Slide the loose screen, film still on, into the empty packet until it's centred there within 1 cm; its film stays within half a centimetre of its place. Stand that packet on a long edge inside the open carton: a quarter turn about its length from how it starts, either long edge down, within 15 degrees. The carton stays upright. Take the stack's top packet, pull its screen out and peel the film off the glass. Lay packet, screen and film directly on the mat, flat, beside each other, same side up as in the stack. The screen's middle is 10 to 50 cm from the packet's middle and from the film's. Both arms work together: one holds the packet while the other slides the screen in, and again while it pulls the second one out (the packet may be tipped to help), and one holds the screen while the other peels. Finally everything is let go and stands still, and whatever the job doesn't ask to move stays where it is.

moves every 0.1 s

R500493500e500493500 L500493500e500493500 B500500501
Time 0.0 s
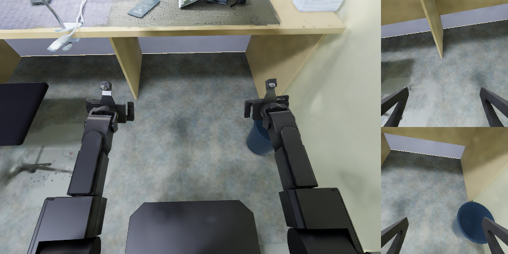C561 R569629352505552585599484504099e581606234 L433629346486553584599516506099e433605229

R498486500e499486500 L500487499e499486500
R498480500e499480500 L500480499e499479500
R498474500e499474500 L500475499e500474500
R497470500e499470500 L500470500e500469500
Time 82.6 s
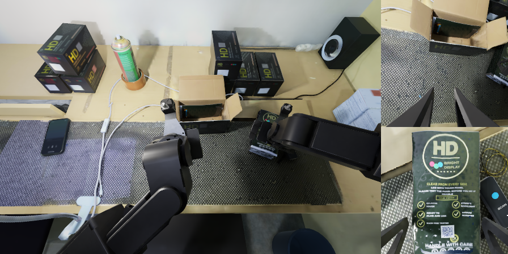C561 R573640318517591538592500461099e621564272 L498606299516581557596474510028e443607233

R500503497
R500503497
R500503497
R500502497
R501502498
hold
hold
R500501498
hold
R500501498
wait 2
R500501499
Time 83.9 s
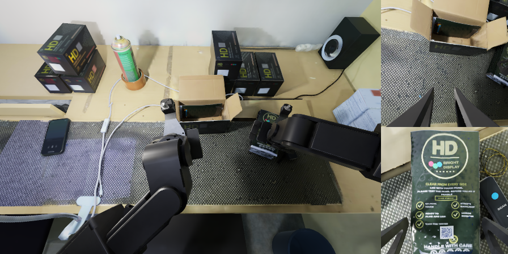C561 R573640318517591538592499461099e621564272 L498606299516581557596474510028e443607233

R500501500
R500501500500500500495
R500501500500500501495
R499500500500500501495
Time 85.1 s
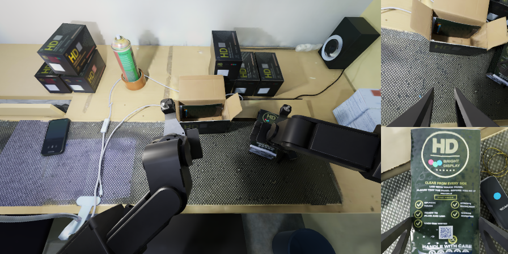C561 R573641318516591539592500461089e621564271 L498606299516581557596474510028e443607233

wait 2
R500495500
R500491500
R500487501
R501484503
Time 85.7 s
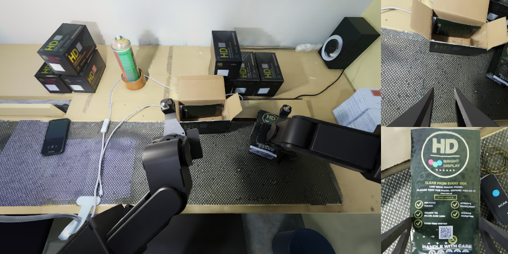C561 R572640316517591538593499462089e621564271 L498606299516581557596474510028e443607233

R502486505
R502489506
R501493505
R502494505
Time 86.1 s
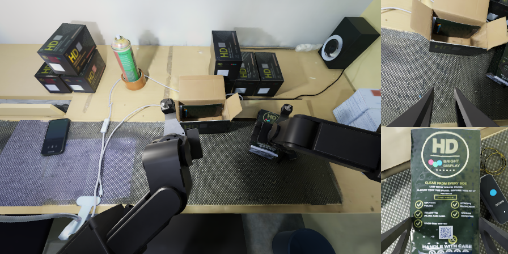C561 R572638316516591538593499462089e622563271 L498606299516581557596474510028e443607233

R502494505
R502494505
R502494504
R502496503
R500497502
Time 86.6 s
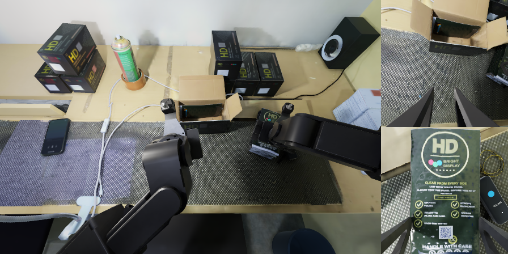C561 R573637317517591539593499462089e622562271 L498606299516581557596474510028e442607232

R500498502
R500498502
R500498502
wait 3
R500491497500499500490 L496505496501499492500
R500483492500496500490 L491510492503498484500
R499486481501489500490 L481514486502496484500
R499495468500483499490 L482514484501496484500
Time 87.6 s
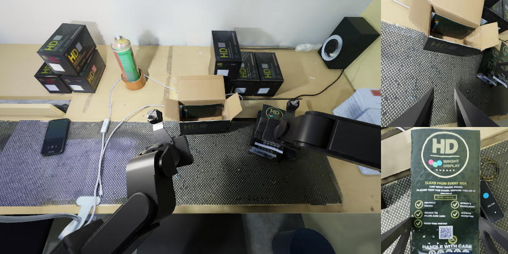C561 R573631315512590543595502469089e626558271 L496610297532573561588454509028e434606223

R499505454497479498490 L485510487502496483500
R498506451496479498490 L482511487502496483500
R498503458497479498490 L480514487502496483500
R496504461497479499490 L479515489501495484500
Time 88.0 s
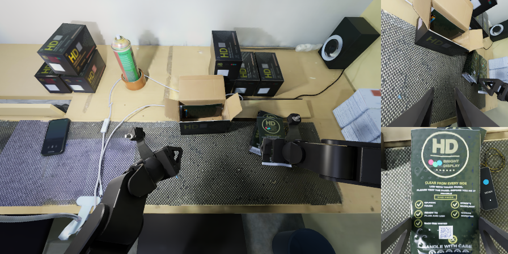C561 R572631302501590544600500497089e631550269 L492612292549557566571430508028e426601202

R495505465497480499490 L480519489500495485500
R495505469497481498490 L481523489500496485500
R492505476497480498490 L480528486499496485500
R491505480497480498490 L479530486498496486500
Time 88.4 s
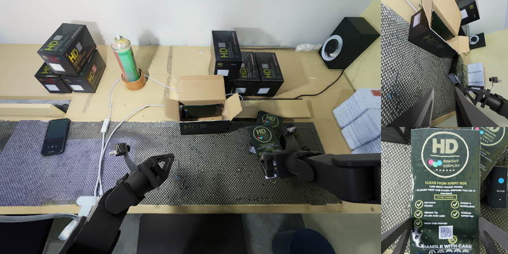C561 R569631294490590543597500524089e632545270 L487615288560538571550413504028e422594187

R491505486497481498490e499494506 L480530486498496486500
R490505488497481498490e499495505 L481529487498496485500
R491506492498482498490 L481531486497497485505
R492507494498481497490 L482531486498497485505
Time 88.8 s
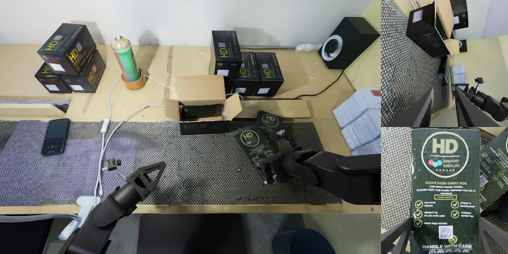C561 R563630292479590538587500549089e631542273 L482620284565518574526403501031e421591181

R492507496498481497490 L482531486498497485500
R489507496498481498490e498500503 L483531484497497484500
R486508496499481498490e497505502 L489527488496497492500
R486508497499483499490 L495521493495498500500
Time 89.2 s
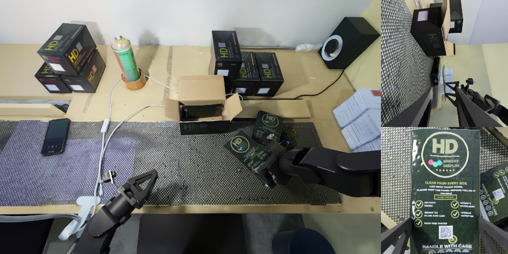C561 R559632290472591529571500570089e631540275 L477626281565506575509400500032e420590180

R485506503500482499490 L500509496
R483505505500481499490 L501505498
R485508502499480498490e493506508 L501504498
R487511497499480497490e494509505 L501504497
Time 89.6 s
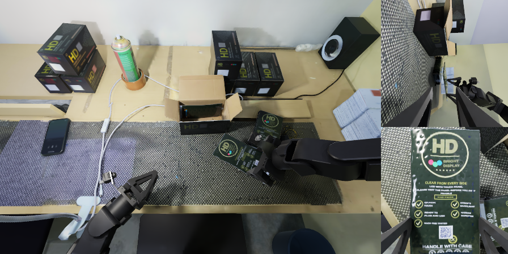C561 R553632291465592520549500587089e628539279 L477627281565507575510400501032e421590180

R486511503500483499490 L501503498
R481508507500482500490 L501503498
R480507510501481500490 L501502499
R483509508501481498490e484507516
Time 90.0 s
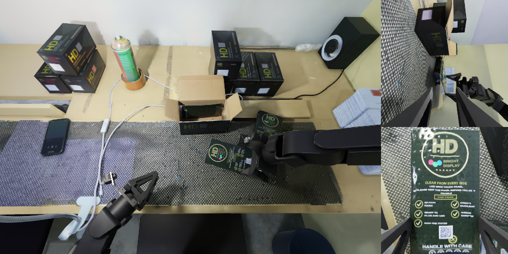C561 R546633293461591510525500597089e624540283 L477628280565508576509400502032e421590180

R484512506500481498490e484509515
R482512506500482500490
R480511510501482500490
R481510511501481499490
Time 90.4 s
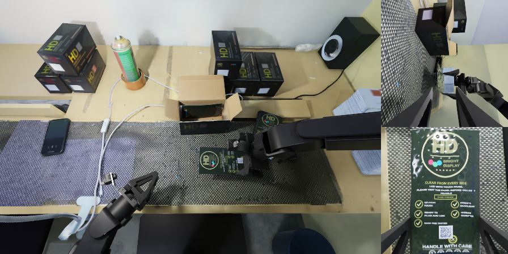C561 R539636294459591499499500600089e618542289 L477628280565508576509400502032e421590180

R483511510501481498490
R483513506500481498490e474508519
R487516502500483496490e475511516
R487516503500487496490
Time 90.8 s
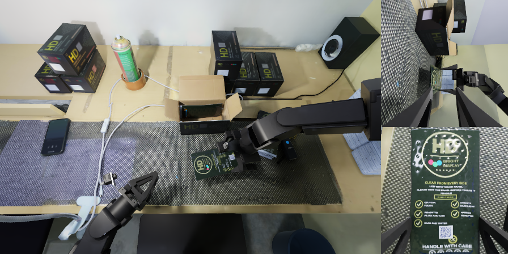C561 R534639296463592490475501597089e609543296 L477628280565508576509400503032e421590180

R487514504501490495490
R489514503502493493490
R495516500503496490490
R497516499503498489490e485515503
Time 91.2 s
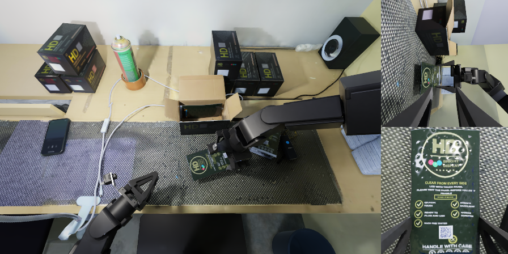C561 R531643299473596492469499595089e602546300 L477628280565508576509400503032e421590180

R496507493502498487490e486512503
R492497490502499487490
R483484492503498488490
R483481493504497488490
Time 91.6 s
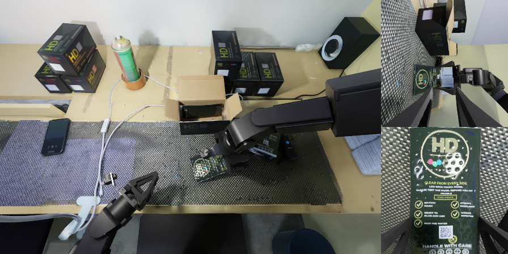C561 R532641298496600498470501595089e597548302 L477628280565508576509400503032e421590180

R485488494502496494490
R489496493500497500490
R496501495
R497502495
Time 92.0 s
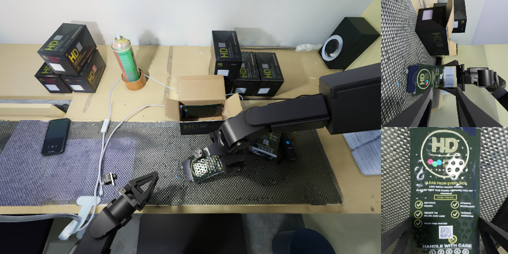C561 R530639298498600499469500595089e595547303 L477628280565508576509400503032e421590180

R504500497
R510497499
R515494502
R520494505
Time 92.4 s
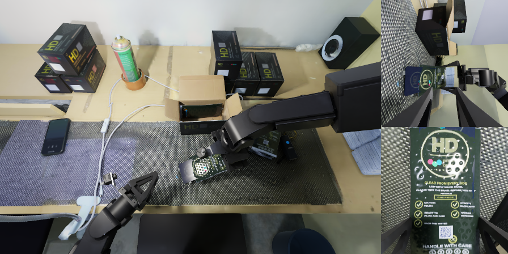C561 R532637298497600499468500595089e597545303 L477628280565508576509400503032e421590180

R515505502498500504490e516500490
R509515499496499509490e515508488
R509522502496502510490
R511524504497503510490
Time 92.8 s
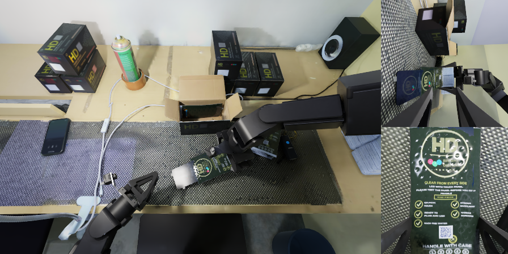C561 R534641298483598494465500594089e602546299 L477628280565508576509400503032e421590180

R511524505497503510490
R512524503496502510490
R510521503496502511490
R509517503496502511490
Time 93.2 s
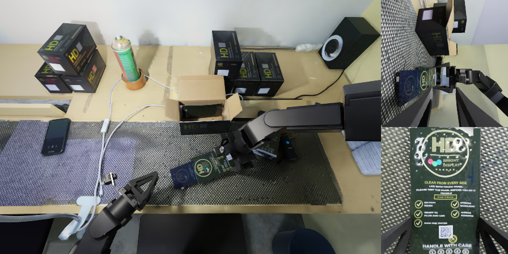C561 R535648299465593487465500594089e605549296 L477628280565508576509400503032e421590180

R508506503496502510490
R507497502496502510490
R506484503498502507490
R506480503499502503490
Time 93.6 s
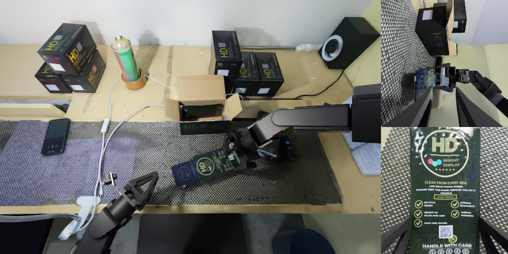C561 R537646299455588483467501594089e609548294 L477628280565508576509400503032e421590180

R501476502
R497478503
R498482501500499502490
R499486500e508496494
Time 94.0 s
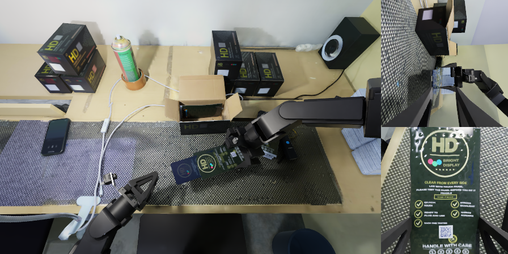C561 R537639299453587482466501594089e612544294 L477628280565508576509400503032e421590179

R500489501e508498494
R498490501500502502490
R500493496
R501492497
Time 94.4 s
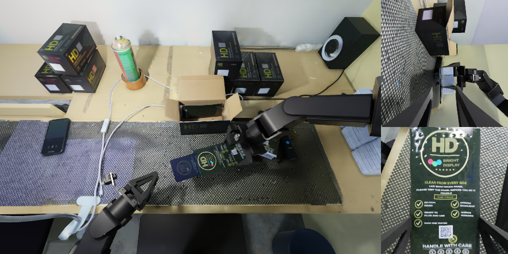C561 R537635299452586483467501594089e614543292 L477628280565508576509400503032e421590180

R500492498500500501490
R499493500
R499495502
R500497502
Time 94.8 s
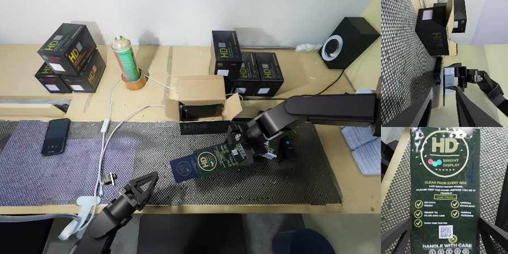C561 R537634299452586483467500594089e614542292 L477628280565508576509400503032e421590180

R501498502
R501498502
R501498502
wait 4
L514497504
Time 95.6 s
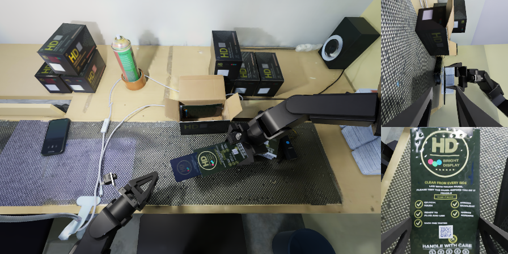C561 R537633299452586483467500594089e615542292 L477629280565509576510401503032e422590180

L526496507
L532490509502501498500
L526486510504501497500
L519488511503501498500
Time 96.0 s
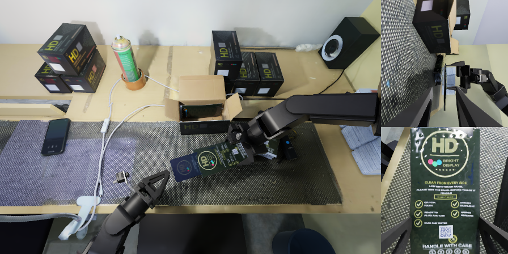C561 R537633299452586483467500594089e615542292 L486629282564510576510401505032e428593180

L517492508
L517491507
L513491507
L511492506
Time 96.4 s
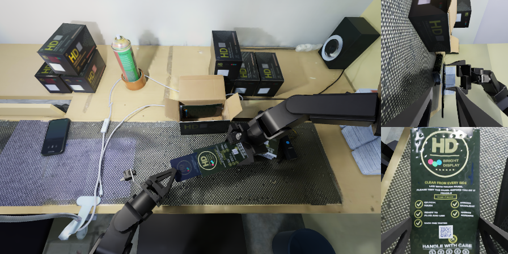C561 R537633299452586483467500594089e615542292 L491629283565510575510401505032e431595182

L510493506
L510493506
L510494506
L510495506
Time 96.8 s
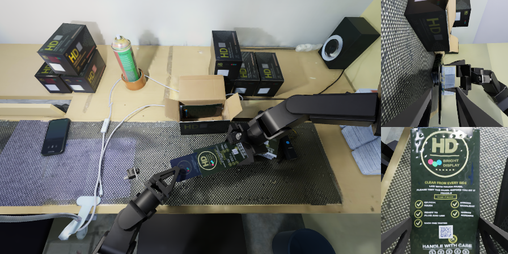C561 R537633299452586483467500594089e615542292 L493629284565509576509401504032e432596182

L509495505
L506495504502500500468
L503496503501500500468
L502496503501501500481
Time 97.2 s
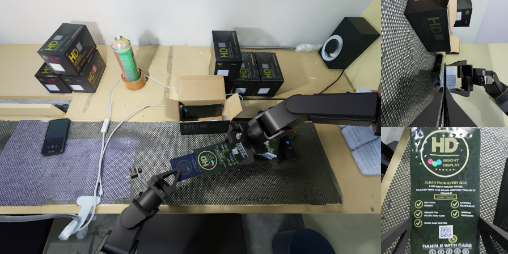C561 R537633299452586483467500594089e615542292 L494629285564510576510401504003e433597183

L503494503
L502494503
L502495503
L502496502
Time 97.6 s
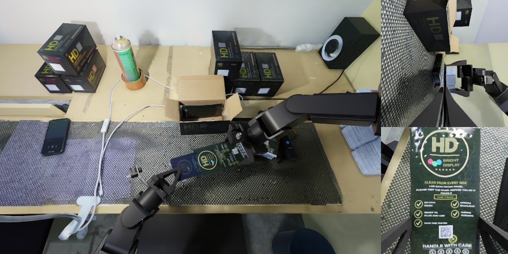C561 R537633299452586483467500594089e615542292 L494629285565510576510401504003e433597183

L501496501
L501497501
L501497501
L501497501
L500497500
L500497500
L500498500
L500498500
L500498500
L500498500
L500498500
L500498500
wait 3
R505501501 L492498498
R510501503 L484497495
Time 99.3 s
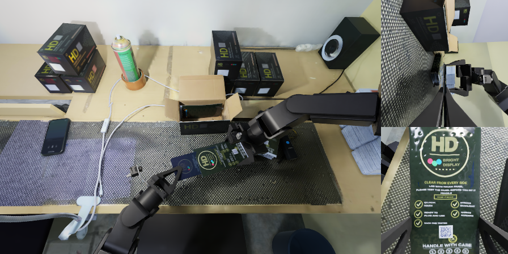C561 R536633299450585482466500594089e615542292 L494628285566508575510401502003e433597183

R516503505 L477498493
R522505508 L472499493
R527506511501503497490 L472500494
R524505511501503497490 L475500495
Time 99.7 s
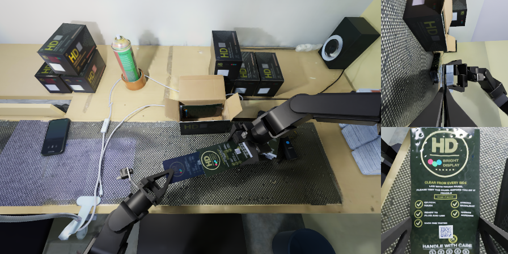C561 R539633300449584481466500594089e616541291 L488626282567508574509400502003e428594181

R521505510501502497490 L479501495
R518504509502502497490 L483502497
R518504509502502496490 L484502498
R516504506501502497490 L486502498
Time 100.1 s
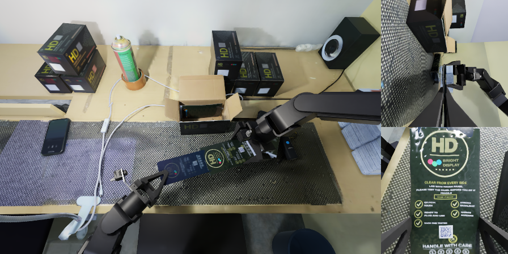C561 R542633301449584482466500594089e618540290 L485626282566508574510400502003e426592180

R513503506 L485502497
R514504506 L485502496
R515504506 L484502496
R514503506 L486503497
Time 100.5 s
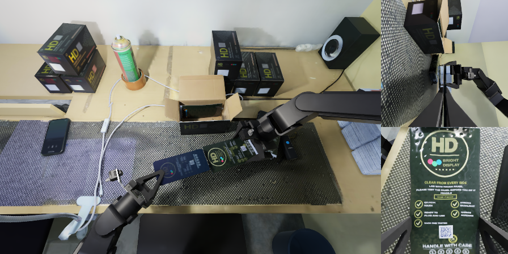C561 R545634303450585483467500594089e618540290 L482624281566506575509400500003e424591179

R510501503 L488509496497498501497
R507500502 L490510496496498501498
R506500502 L491512496496498502498
R505500502 L491511496496498502498
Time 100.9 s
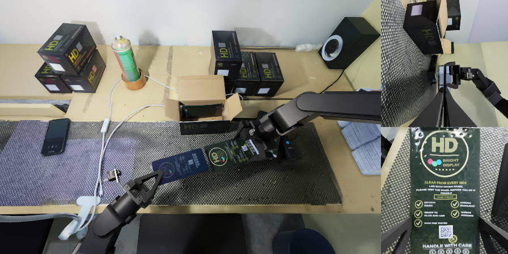C561 R546634303450585483467500594089e618540289 L481623281566505575508400500003e424591179

R505500502 L491511496496498502498
R505500502 L494509496497499501498
R505500502 L496506499
R503500501 L497505500
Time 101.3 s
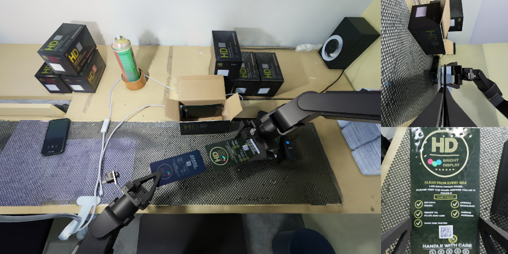C561 R547634303450585484468499595089e619539289 L480625280565507575509400501003e424590178

L498504500
L499502500
hold
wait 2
R501500485500504498490
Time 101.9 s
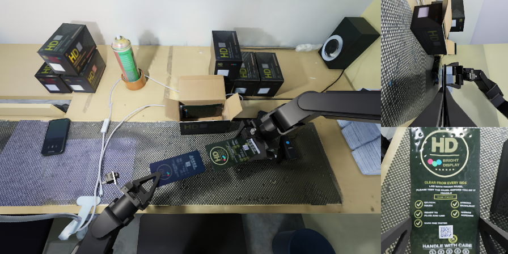C561 R547634304452586486469498595089e619539288 L479625280565508576509400502003e423590178

R502499470500509496490
R498497454497509498490
R493499446496508499490
R491498450498509499490
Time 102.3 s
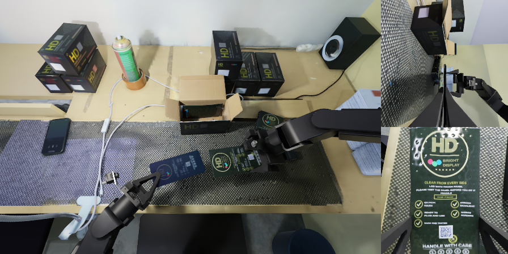C561 R549634294456590496485497599089e626540281 L479626280565508576509400502003e423591179

R492497454497507500490
R491500460496504500490 L510504510500504502498
R489503470498504500490 L520509520500507503498
R488506471498504500490e501517489 L527509529501509504498
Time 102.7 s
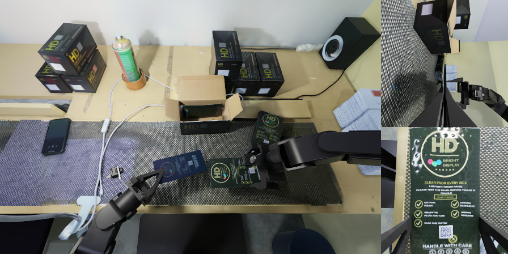C561 R548635283459591499494498600089e628543276 L482629285569512572513401503003e424593183

R491504474497501500490 L523504521501507502498
R489506484 L525505517501506501498
R486506499501501502490 L530510518500508503498
R483511497 L534511526499509503498
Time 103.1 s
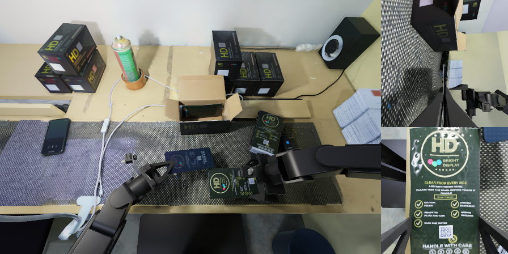C561 R547639277460592498496501600089e628548274 L489633293575516564519402503003e425598194

R483509495 L525502522501506501498
R483510497 L525505519501506502498
R485514499 L529513517499509504498
R484515497 L529511519499508503498
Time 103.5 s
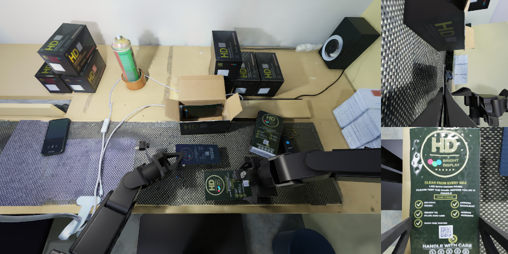C561 R544644276460592498496501600089e625552276 L496637301579520557524403502003e427602206

R486515496 L522506519501505503498
R489516498 L519512509500504504498
R491518497 L516515502499503505498
R491518498 L513513500500502505498
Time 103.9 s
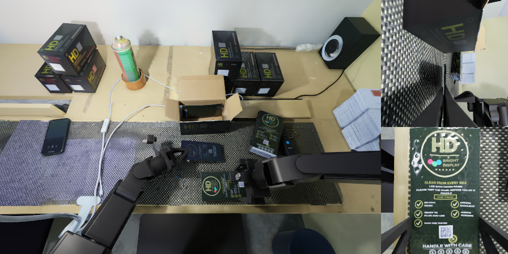C561 R543650277459591498496500600089e622556277 L500642305580527554531405501003e429604213

R492512497500500501514 L509507501501502506514
R493506496499500500512 L508505500500502508506
R492490494499499501510 L507503500500502509509
R491479495 L508497500501503508500
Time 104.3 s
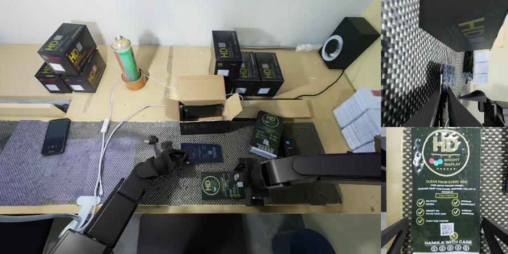C561 R543651276460592499496500600099e621557277 L499648305576538553543410504011e429604214

R488472499499499503500 L508496501502503509509
R491471509500500503500e508490497 L507495502503503509507
R487478523501501503500e501494503 L507495503502503509511
R480481534501502505500 L506497503502503510508
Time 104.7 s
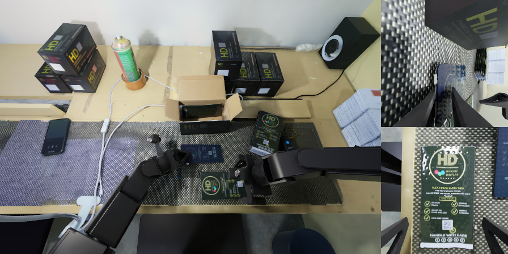C561 R541644278459591495496503600099e623555277 L499650304570550551556417504023e430604215

R484488528502500503500 L507493503503503505505
R481493534503501503492 L505492502503501505500
R479496534502500504492 L500494501503499508500
R475496543503501504495 L501492500504499508500
